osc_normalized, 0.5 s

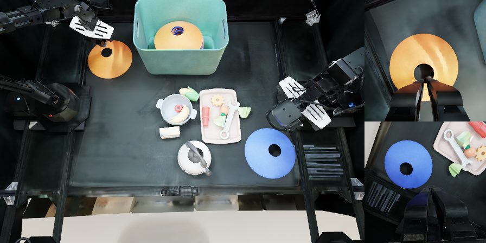R -117 -284 208, -12 17 -98, 84 55 -1, 0. L 226 313 100, 16 -6 -98, -33 -94 1, 0. Camera -318 18 814, 31 -1 -95, -1 -100 1

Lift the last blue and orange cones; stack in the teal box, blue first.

[-0.179, -0.132, -0.279, 0.020, 0.007, 0.222, 1.00, 0.001, -0.001, -0.047, 0.000, 0.000, 0.000, 1.00]
